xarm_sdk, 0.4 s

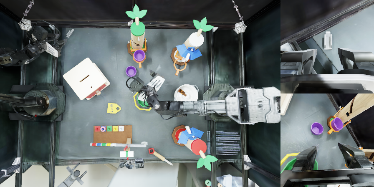R 129 -55 85, 72 21 -67, 64 -59 50, 69. L 342 389 35, 67 -49 -56, -59 -81 0, 40. Camera 2 -3 852, 6 -3 -100, 0 -100 3
right.set_servo_cartesian([129.2, -55.2, 85.0, 143.2, -33.8, 69.9])
right.set_gripper_position(836)
left.set_servo_cartesian([341.6, 389.4, 34.7, -180.0, -56.2, -36.0])
left.set_gripper_position(476)

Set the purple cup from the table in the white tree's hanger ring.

right.set_servo_cartesian([122.7, -3.4, 59.1, 168.9, -56.9, 36.1])
right.set_gripper_position(848)
left.set_servo_cartesian([341.9, 389.1, 34.9, -179.9, -56.3, -36.0])
left.set_gripper_position(480)
